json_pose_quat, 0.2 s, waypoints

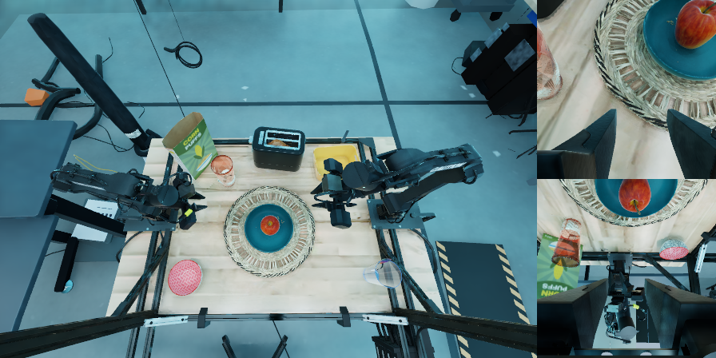R -42 -115 319, 2 69 -73, -100 0 -2, 34. L -2 252 183, 16 -65 -74, -94 -33 9, 33. Camera -264 18 933, 42 0 -91, -1 -100 -1
{"right": {"position": [-0.042, -0.115, 0.319], "rotation": [0.268, -0.657, 0.656, 0.256], "gripper": 0.034}, "left": {"position": [-0.002, 0.252, 0.183], "rotation": [0.240, 0.769, -0.528, 0.268], "gripper": 0.033}}

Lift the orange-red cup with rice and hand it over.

{"right": {"rotation": [0.269, -0.658, 0.655, 0.256]}, "left": {"position": [0.030, 0.236, 0.191], "rotation": [0.225, 0.777, -0.512, 0.289], "gripper": 0.034}}
